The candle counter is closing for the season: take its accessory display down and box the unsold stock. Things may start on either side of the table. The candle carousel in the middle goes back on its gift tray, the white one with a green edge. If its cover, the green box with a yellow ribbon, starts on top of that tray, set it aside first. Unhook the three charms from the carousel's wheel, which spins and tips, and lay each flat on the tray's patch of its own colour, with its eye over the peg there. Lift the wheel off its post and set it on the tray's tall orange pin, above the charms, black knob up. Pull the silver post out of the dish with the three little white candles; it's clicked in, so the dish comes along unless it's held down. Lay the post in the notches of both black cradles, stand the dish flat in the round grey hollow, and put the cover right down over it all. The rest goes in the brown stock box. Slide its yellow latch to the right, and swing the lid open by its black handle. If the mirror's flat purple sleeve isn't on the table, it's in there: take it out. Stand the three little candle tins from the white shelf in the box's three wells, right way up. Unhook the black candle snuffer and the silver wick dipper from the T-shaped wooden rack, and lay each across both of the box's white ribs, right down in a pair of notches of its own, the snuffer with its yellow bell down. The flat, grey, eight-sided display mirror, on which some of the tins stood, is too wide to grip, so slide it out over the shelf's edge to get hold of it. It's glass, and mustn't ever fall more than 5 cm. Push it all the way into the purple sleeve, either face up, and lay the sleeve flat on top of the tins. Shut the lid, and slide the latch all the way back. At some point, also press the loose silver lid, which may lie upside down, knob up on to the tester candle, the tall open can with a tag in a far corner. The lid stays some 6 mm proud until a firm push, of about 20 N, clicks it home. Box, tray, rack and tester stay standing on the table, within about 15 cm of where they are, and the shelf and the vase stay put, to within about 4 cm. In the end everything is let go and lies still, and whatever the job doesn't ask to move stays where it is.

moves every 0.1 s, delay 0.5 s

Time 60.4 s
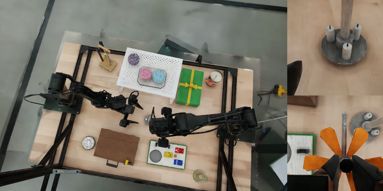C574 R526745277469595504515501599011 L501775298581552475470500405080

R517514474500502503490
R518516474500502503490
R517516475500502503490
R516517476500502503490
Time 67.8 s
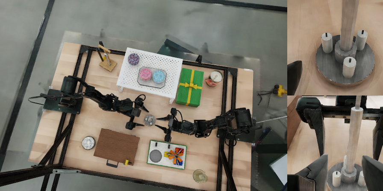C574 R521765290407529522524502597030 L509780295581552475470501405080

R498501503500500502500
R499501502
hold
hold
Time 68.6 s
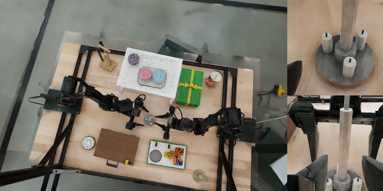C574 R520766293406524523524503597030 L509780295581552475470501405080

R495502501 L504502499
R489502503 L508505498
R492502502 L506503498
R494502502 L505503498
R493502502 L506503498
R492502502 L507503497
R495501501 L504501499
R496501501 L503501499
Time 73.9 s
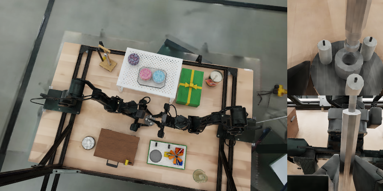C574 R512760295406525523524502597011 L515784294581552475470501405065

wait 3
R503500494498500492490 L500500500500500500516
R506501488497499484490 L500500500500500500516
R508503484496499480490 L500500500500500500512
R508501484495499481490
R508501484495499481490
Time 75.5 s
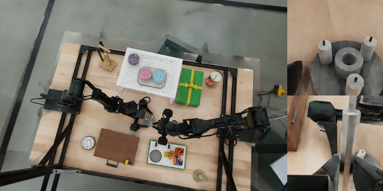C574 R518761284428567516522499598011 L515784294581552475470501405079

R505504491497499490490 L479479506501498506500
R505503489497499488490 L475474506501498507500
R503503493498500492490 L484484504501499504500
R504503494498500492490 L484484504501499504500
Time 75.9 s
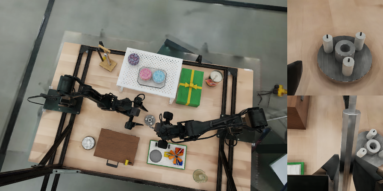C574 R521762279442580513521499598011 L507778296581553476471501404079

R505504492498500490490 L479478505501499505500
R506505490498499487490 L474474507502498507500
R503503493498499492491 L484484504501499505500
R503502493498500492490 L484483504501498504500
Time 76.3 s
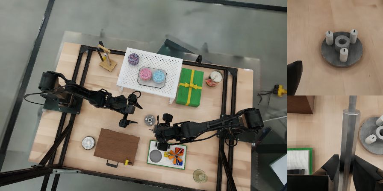C574 R523763276453588510520499598011 L499769298578559478472501404079

R505505492498500490490 L477480504502498506500
R506505490497499488490 L473475506502498507500
R504504493498499492490 L483486504501499505500
R503503493498500492491 L483485504501499505500
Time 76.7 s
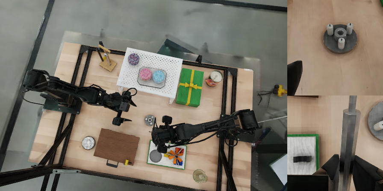C574 R525765273467594507519499598011 L490761300573566481474500403079

R505506492498500489490 L476482506501498507500
R506506490498500487491 L471476507502498507500
R506504493498499491491 L481486505501498505500
R504503493498499492490 L481486505501498505500
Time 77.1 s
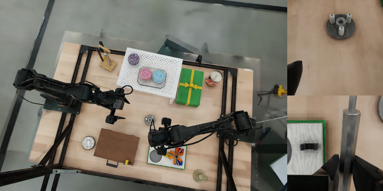C574 R527766269479598504518499598011 L482753302568572484476501403079

R505506492497499490491 L475484506502498507500
R506507490497500488491 L469480507502498508500
R504504493498500492490 L480488505501499505500
R503504494499500492491 L481488505501498505500
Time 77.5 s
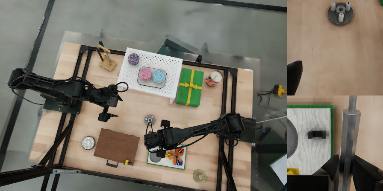C574 R529767267492600503518499598011 L473746304563577486478500402079

R504505492498499491490 L478488505502498507500
R505505493498499491490 L476487505502498506500
R503504494498500493490 L480491505502499505500
R502503495499500495491 L486492504501499504500
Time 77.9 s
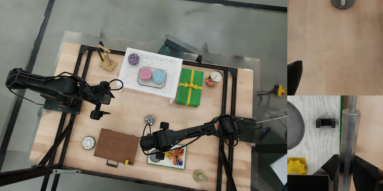C574 R531769263506600499517500599011 L463739306555583490481501402079

R502507496499500495491 L493497502
R502509497499500496491 L498499500
R501510497499500497490
R501508498
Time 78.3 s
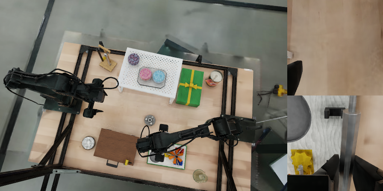C574 R532771261517598497517500599011 L454735308549587492483501402079

R501506498500499498490
R501506499
R500505498500500498490
R501505499
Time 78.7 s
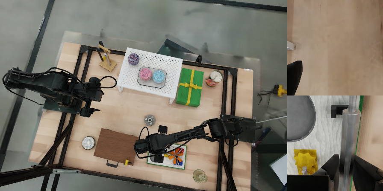C574 R533773259522597496517500599011 L453734308547588493483501401079

R500505499499500498491
R500503499
R500502499
hold
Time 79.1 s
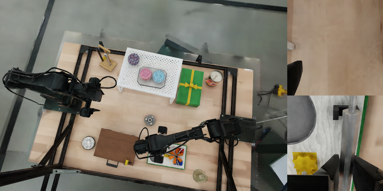C574 R533776258524597496516500599011 L453734308547588493483501401079

hold
hold
hold
R501504501
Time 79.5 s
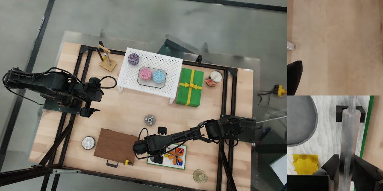C574 R533777258526596496516500599011 L453734308547588493483501401079

R502507501
R502506501
R500504500500500501490
R500505500
R501504500
R500504500
R500505501
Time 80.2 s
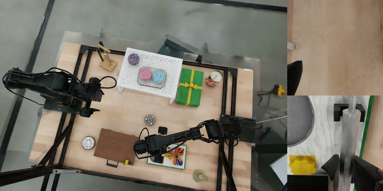C574 R534779258527596496516500599011 L453734308547588493483501401079

R499504500
R500503500500500500514
R500501500500500500509
R501501501500500500507
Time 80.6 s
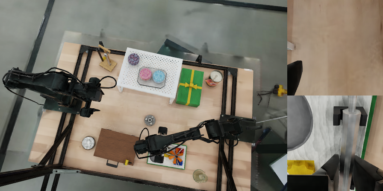C574 R534781258526597495516500599011 L453734308547588493483501401079

hold
hold
hold
hold
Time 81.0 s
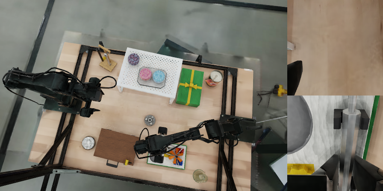C574 R535782258526596496516500599020 L453734308547588493483501401079

hold
hold
hold
R499485503501500501540
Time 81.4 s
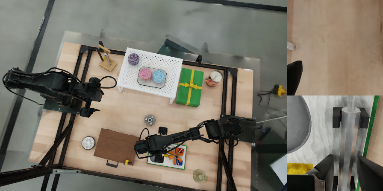C574 R535782258526596496516500599020 L453734308547588493483501401079

R498470506501500502540
R491473517501499506540
R486485528501498509528
R485492529502498510516
R485495528502498510506
R483497530502497511500
R484498529501497510500
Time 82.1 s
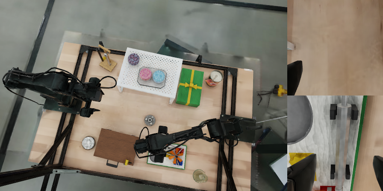C574 R533774261523597496516500599063 L453734308547588493483501401079

R485500529501497509500
R485502529502498510500
R485502527502498510500
R491502517501499506500
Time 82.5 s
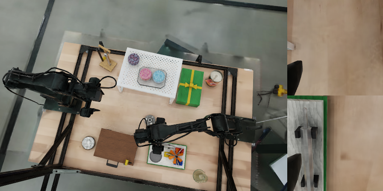C574 R526772273508600498513501599078 L453734308547588493483501401079

R493502512501499504500
R493504512501499504500
R493503514501499505500
R494502511500499504500
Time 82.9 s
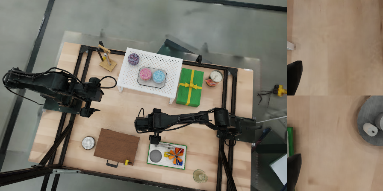C574 R521772283496600499510501600078 L453734308547588493483501401079

R495502508500499503500
R496501506
R497502505500499502500
R497501505
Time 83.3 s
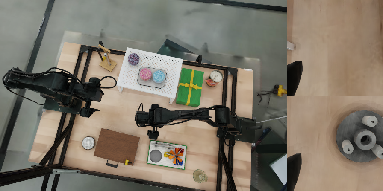C574 R517774290489599500508500600078 L453734308547588493483501401079

R497501504501500502500
R498501504
R498501504
R498500502500499501500
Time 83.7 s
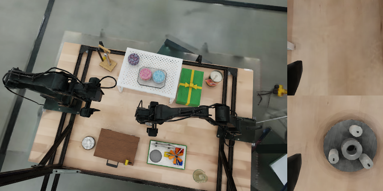C574 R515774292486599500507501600078 L453734308547588493483501401079

hold
hold
hold
hold
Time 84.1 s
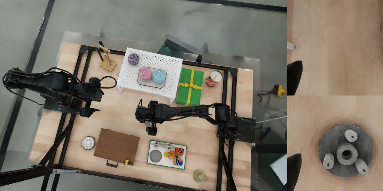C574 R514775294483599501507500600078 L453734308547588493483501401079

hold
hold
R500507500
R499512500
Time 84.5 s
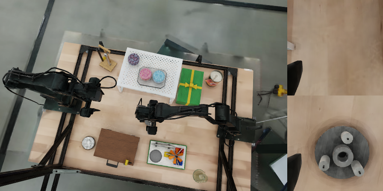C574 R514775295483599501506500600078 L453734308547588493483501401079

R500514500
R500508501
R500507500
R500507501
R501508500
R501507501
R500506500
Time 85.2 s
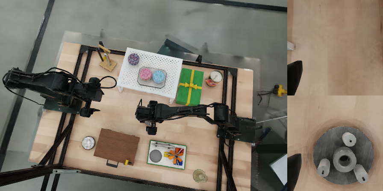C574 R514779294483599501506500600078 L453734308547588493483501401079

R499505500
R499505500
R500505500
R501502500
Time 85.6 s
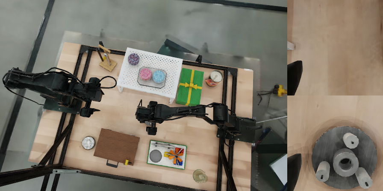C574 R514782294483598501506500600078 L453734308547588493483501401079

hold
hold
hold
R500501500500500500475
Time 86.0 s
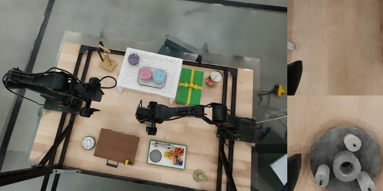C574 R514784294483598501506500600078 L453734308547588493483501401079

R500501500500500500475
R499500500500500500484
R500500500500500500490
R500500500500500500490
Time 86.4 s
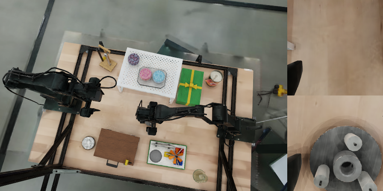C574 R514784294483599501506500600078 L453734308547588493483501401079

R500500501500501500490
R500485500
R501471498
R502466483
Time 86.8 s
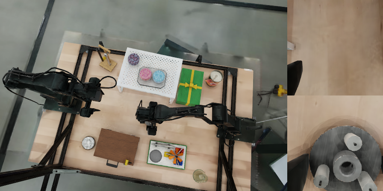C574 R514784294483598501506500600065 L453734308547588493483501401079

R506472467
R506483460
R506490463
R506495467499500500490
R506496466
R505498465
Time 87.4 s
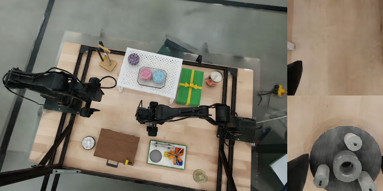C574 R516773288483599501506500600065 L453734308547588493483501401079

R504498466
R505501465
R504502466
R505503468
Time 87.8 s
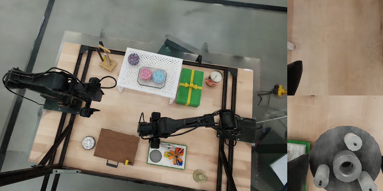C574 R518771275483599500506501600065 L453734308547588493483501401079

R502501480
R502502484
R501503485
R502503484
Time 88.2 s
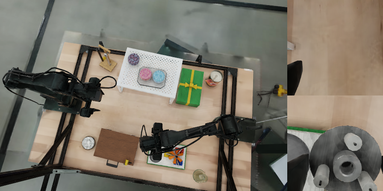C574 R520771261483599501506500600065 L453734308547588493483501401079

R501502487
R501501491499501500490
R501502492
R501501493
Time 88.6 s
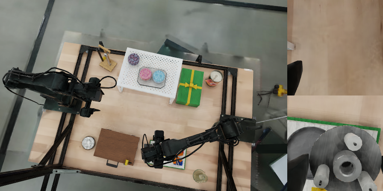C574 R522772253483599501506500600065 L453734308547588493483501401079

R500501494
R500500495
R500500496
R500500495
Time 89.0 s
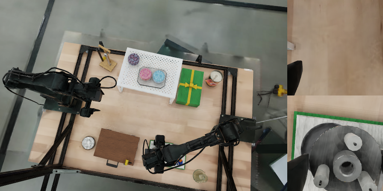C574 R523773248483599501506500600065 L453734308547588493483501401079

R500500496
R500500498
hold
hold
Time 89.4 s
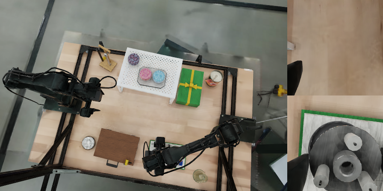C574 R523774246483599501506500600065 L453734308547588493483501401079

hold
hold
hold
hold
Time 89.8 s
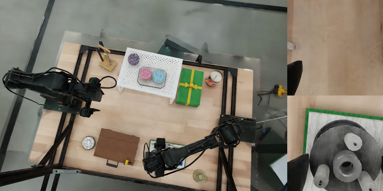C574 R523774245483599501506500600065 L453734308547588493483501401079

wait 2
R499507500
R499512499
R499511499
R500508500
R499507500
R499508500
R500507500
R500504500
R500503500
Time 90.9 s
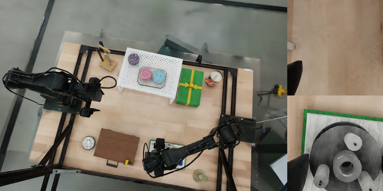C574 R523777244483599501506500600065 L453734308547588493483501401079

R500503500
R500505500
R500505500
R500502500500500500514
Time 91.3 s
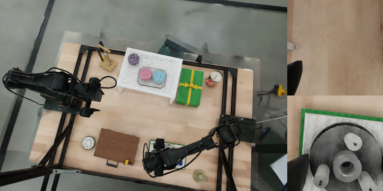C574 R523780244483599501506500600065 L453734308547588493483501401079

R499500500500500500510
R500500500500500500507
hold
hold
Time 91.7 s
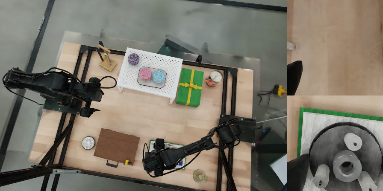C574 R523781244483599501506500600065 L453734308547588493483501401079

hold
hold
hold
hold
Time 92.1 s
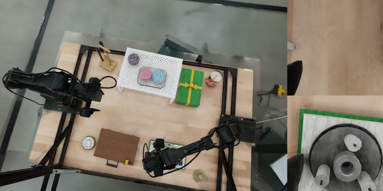C574 R523781244483599501506500600074 L453734308547588493483501401079

hold
R500490500 L494506489502506503460
R501480500 L487512477504513505460
R500474500 L484515470505516507464
R501475500 L484516470505516507483
R501485500 L485517471505515507494
R500495500 L484519472505516507500
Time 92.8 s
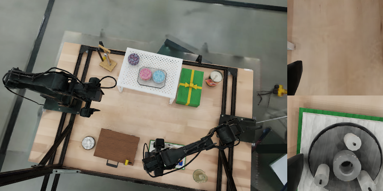C574 R523781244483599501506500600074 L452734307546588492481502402067

L490512483503509504500
L491513483503509504500
L488517477504512505500
L490514481503510504500
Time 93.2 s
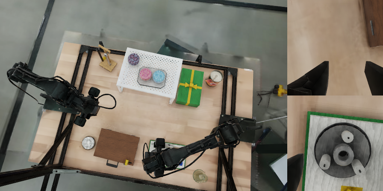C574 R523772244483599501506500600074 L446740296536593490461505408031

L491514482503510504500
L489519479504512505500
L490516482503510504500
L490517482503509504500
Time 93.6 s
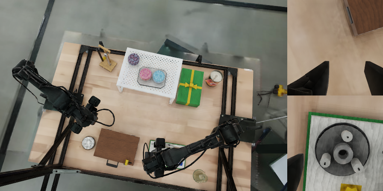C574 R523771244483599501506501600074 L441747286526596490444507417031

L489521479504511506500
L489518481503511505500
L490518481503510504500
L490520480503510504500
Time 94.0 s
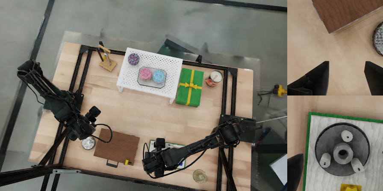C574 R523772244483599501506501600074 L438753280520598491434507425031

L490520481503510504500
L495511489501506503500
L496510492501505502500
L496510491501504502500
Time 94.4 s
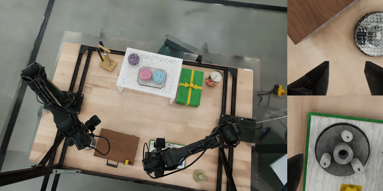C574 R523772244483599501506501600074 L433760272512599493424505435031

L495510490502505502500
L496508492501504502500
L497506493500503501500
L497506495501503501500
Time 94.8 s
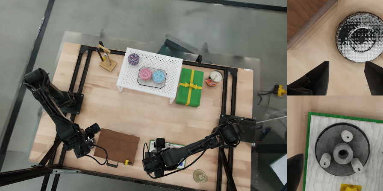C574 R523772244483599501506500600074 L431767266507600495417503444031

L497505496
L499503496500502501500
L499503496
L498504496500502501500
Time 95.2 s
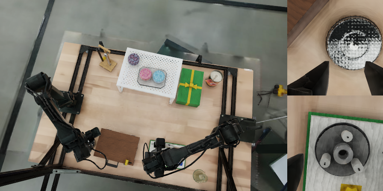C574 R523772244483599501506500600074 L429770263504600497414502449031

L498504497
L499502498
hold
hold
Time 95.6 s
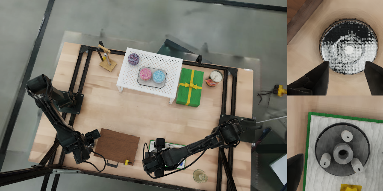C574 R523772244483599501506500600074 L428772262503600498412502452031

hold
hold
L500500500499494499540
L500501500498487498540
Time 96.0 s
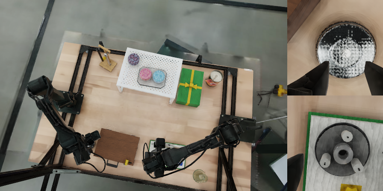C574 R523772244483599501506500600074 L428773261502600498412501453031

L501501499496484497537
L501501500496483497517
L500502501496483497507
L500501500496483497500
L500501500497490499500
